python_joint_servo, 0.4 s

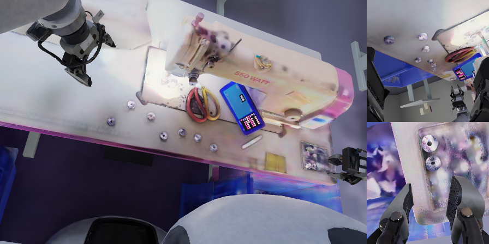R joints -158 6 134 -69 -91 -57 -33, 327 -532 53, 10 37 -92, 99 -16 5, 40. L joints -1 -31 12 -87 -95 55 -17, 440 241 118, 4 -45 -89, 89 -39 24, 101. Camera 81 235 717, 38 -32 -87, 8 -92 37
right.servo_j([-2.754, 0.113, 2.346, -1.212, -1.580, -0.987, -0.580])
right.gripper.move(0.040)
left.servo_j([-0.016, -0.548, 0.212, -1.513, -1.661, 0.958, -0.294])
left.gripper.move(0.101)

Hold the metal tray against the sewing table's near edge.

right.servo_j([-2.672, 0.272, 2.095, -1.117, -1.664, -0.879, -0.725])
right.gripper.move(0.026)
left.servo_j([-0.200, -0.672, 0.431, -1.829, -2.628, 0.518, 0.906])
left.gripper.move(0.065)
